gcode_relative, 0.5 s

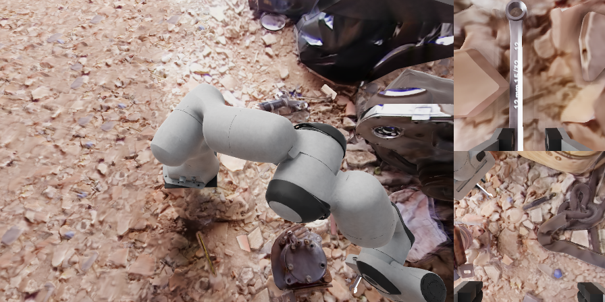R 333 -309 349, 2 -1 -100, 1 -100 1, 78. L 569 -103 16, -1 1 -100, 76 -65 -1, 25. Camera 91 -18 927, 1 41 -91, 100 -3 0

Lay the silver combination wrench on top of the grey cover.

T2 G91 G1 X-0.6 Y0.3 Z-9.8 A0.0 B0.0 C0.0 S27.2
